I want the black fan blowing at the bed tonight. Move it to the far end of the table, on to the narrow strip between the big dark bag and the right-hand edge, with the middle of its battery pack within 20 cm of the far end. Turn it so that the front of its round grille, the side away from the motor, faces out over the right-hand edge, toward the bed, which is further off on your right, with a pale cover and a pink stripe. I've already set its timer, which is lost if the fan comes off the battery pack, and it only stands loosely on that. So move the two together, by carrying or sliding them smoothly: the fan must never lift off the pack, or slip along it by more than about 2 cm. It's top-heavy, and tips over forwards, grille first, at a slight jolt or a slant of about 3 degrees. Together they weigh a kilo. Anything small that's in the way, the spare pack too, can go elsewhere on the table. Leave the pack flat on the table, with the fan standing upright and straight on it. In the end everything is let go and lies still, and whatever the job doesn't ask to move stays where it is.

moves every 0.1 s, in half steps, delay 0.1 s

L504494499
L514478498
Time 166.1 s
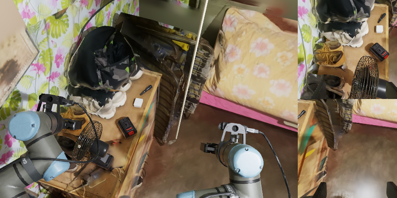C558 R563727338508588547598501482088 L424724365508587549598502482087

L529452495496498501500
L546426492495498503500
L561402486493496505500
L575384478497496506500
L582366470497494508500
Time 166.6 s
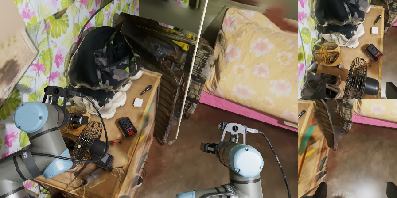C558 R563727338508588547598501482088 L435707363504588546599504484087

L589356457501494508500
L592346447503492507500
L593342435507492505500
L586340424511492504500
L578342414516492503500
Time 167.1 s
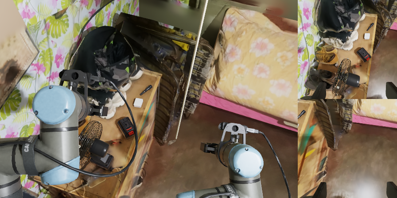C558 R563727338508588547598501482088 L455672350497587549599509489087

L564348410518492499500
L555356408521494498500
L540370408521494494500
L530384412522496492500
L518398422520496489500
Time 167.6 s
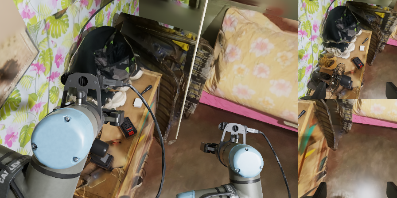C558 R563727338508588547598501482088 L467641329497578563600507496087

L510414433518498489500
L503432446514498488500
L499452459510498492500
L500472478507498495500
L502488490
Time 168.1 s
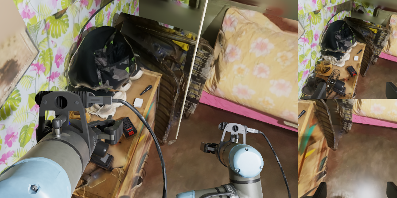C558 R563727338508588547598501482088 L467626317501571570600500498087

hold
hold
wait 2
R499498506
R495494519498502502500
R487488542497506506500
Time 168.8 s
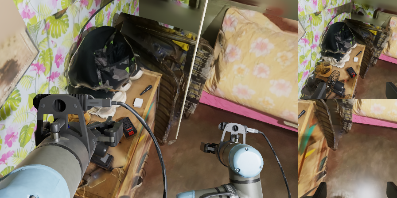C558 R563727339508588547598501482088 L468626317501571571600500498087

R476484567495508507500
R468484590492510509500
R460486611492512511500
R453492632490516512500
R444502649488518512500
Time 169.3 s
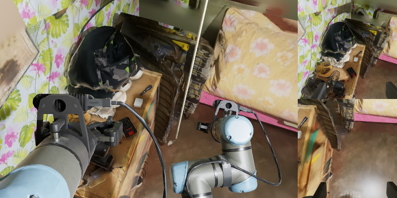C558 R556724359505591541596507473088 L468626317501570571600500498087

R434514667485520514500
R427534676485520514500
R421554685485522514500
R415576688483524513500
R408596689483524513500
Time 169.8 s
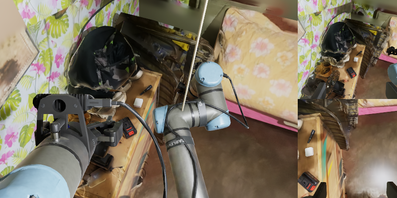C558 R540732399501595530589513456088 L468626317501570571600500498087

R403618684482524511500
R403636674482524509500
R403652660482526509500
R406664642483524507500
R409670624483524507500
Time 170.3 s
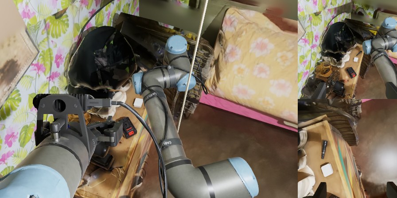C558 R516766440498599516576512437088 L468626317501570571600500498087

R416670607485522505500
R424666588485520504500
R433656572487518502500
R442640553489516502500
R455618537491512503500
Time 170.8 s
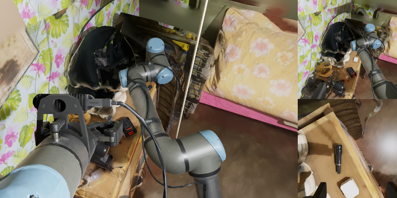C558 R501800458497600506566507425088 L468626317501570571600500498087

R467588525494508501500
R479554517496506501500
R491526507
R496508501
hold
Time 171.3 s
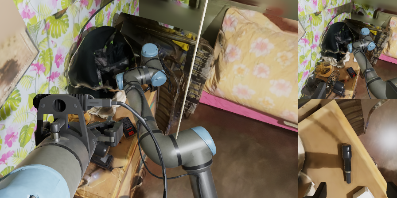C558 R498809460497600504563505423088 L468626317501570571600500498087

hold
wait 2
R499512504500498500460
R498522510500496500460
R498532514500496500460
R498530514500498500473
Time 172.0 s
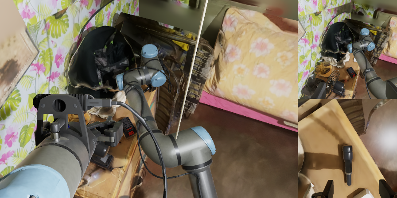C558 R497812462497600504564505424055 L468626317501570571600500498087

R499520508500498500488
R499518508
R499520508
R498524510
R501522508500498500500
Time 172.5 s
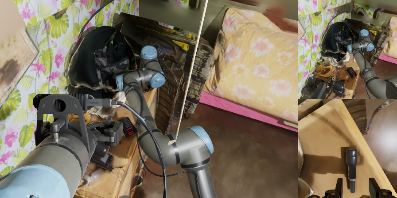C558 R497817463497600504565505424043 L468626317501570571600500498087

R501520508
R501518508
R499512506
R499510504
R500512500
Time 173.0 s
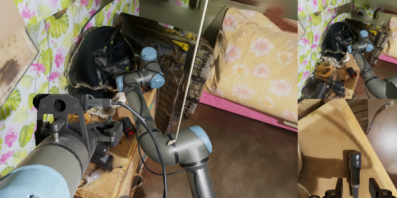C558 R497820465497600504566505425043 L468626317501570571600500498087

R500514500
R500514500
R500512500
R502514500
R502512498
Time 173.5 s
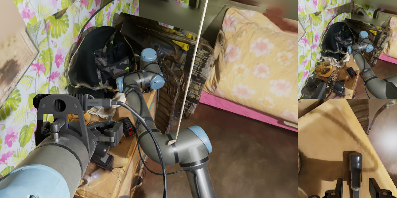C558 R497823465496600504566506425043 L468626317501570571600500498087

R500512500
R500510500
R500508500
R500504500
R500506500
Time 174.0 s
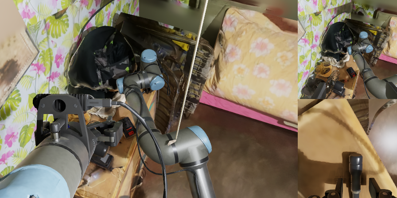C558 R497825465497600504566505425043 L468626317501570571600500498087

R500504500
R500506500
R500508500
R500506500
R500508500
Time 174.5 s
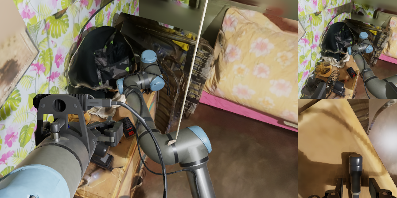C558 R497825465496600504566506425043 L468626317501570571600500498087

R500508500
R500506500
R500506500
R500506500
R500506500
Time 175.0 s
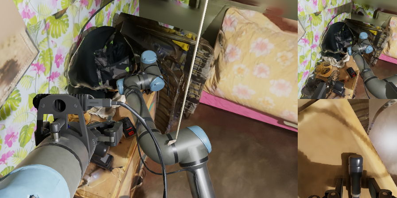C558 R497826465496600504566506425043 L468626317501570571600500498087

R502504500
R502504500
R500502500
hold
hold
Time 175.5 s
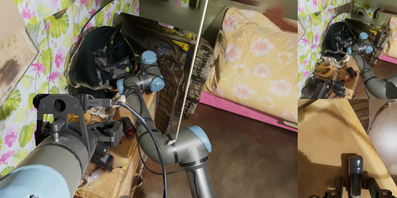C558 R497827465497600504566505425043 L468626317501570571600500498087

hold
R500500500500498500460
R500500500500498500460
R500500500500498500460
R502496498498500500476
R502496498500500500484
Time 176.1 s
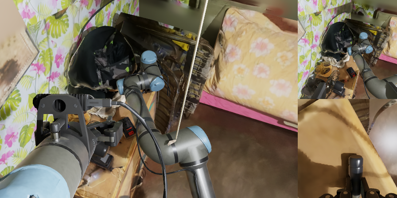C558 R497827465496600504566505425016 L468626317501570571600500498087

R502496498500500500484
R500500498500500500484
hold
hold
hold
